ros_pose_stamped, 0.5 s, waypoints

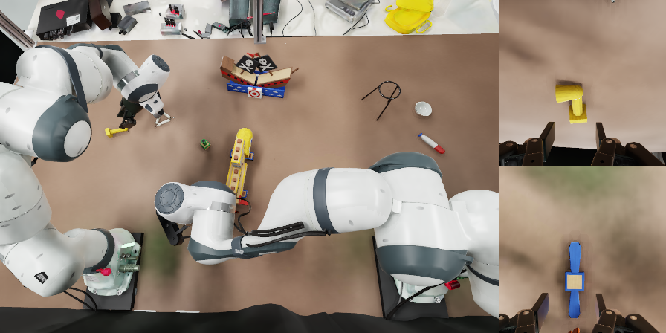R 105 192 88, 0 -1 -100, 86 51 -1, 56. L 498 572 74, -24 71 -67, -95 -32 0, 50. Camera 10 0 946, 31 4 -95, 1 -100 -4
right_pose: {position: {x: 0.1048, y: 0.1921, z: 0.0883}, orientation: {x: 0.493, y: 0.870, z: -0.004, w: 0.000}}
right_gripper: {position: 0.0556}
left_pose: {position: {x: 0.4978, y: 0.5723, z: 0.0738}, orientation: {x: -0.741, y: 0.534, z: 0.331, w: 0.238}}
left_gripper: {position: 0.0501}

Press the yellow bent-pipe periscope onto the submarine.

right_pose: {position: {x: 0.1051, y: 0.1915, z: 0.0598}, orientation: {x: 0.495, y: 0.869, z: -0.003, w: 0.001}}
right_gripper: {position: 0.0561}
left_pose: {position: {x: 0.4976, y: 0.5716, z: 0.0744}, orientation: {x: -0.741, y: 0.535, z: 0.330, w: 0.237}}
left_gripper: {position: 0.0502}
